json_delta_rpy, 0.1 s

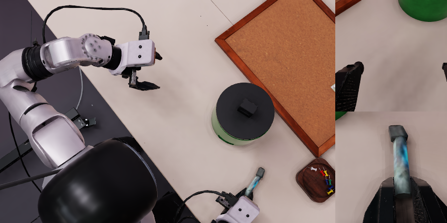R 249 -167 13, 85 22 -48, 25 -97 0, 13. L 241 178 136, 57 -50 -65, -65 -76 1, 64. Camera 97 -49 931, 13 17 -98, 79 -61 0

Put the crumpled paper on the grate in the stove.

{"right": {"position": {"x": -0.1, "y": 0.2, "z": -1.1}, "grip": 0.00}, "left": {"grip": 0.78}}
